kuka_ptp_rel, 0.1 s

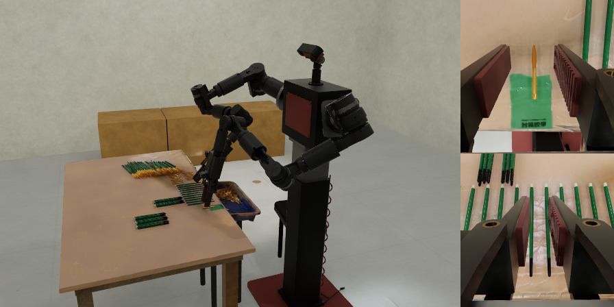R joints -23 74 23 -107 23 105 98, 481 -96 74, 70 0 -71, 0 -100 0, 16. L joints 25 97 -51 -74 -30 107 -74, 491 80 37, 26 1 -97, 2 -100 0, 39. Camera 935 1614 840, -32 -88 -34, -94 34 0

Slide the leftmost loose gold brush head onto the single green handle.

R: PTP_REL {A1 0.03, A2 0.03, A3 -0.03, A4 0.08, A5 0.01, A6 -0.09, A7 0.01}
R: GRIP(14.6)
L: GRIP(38.4)
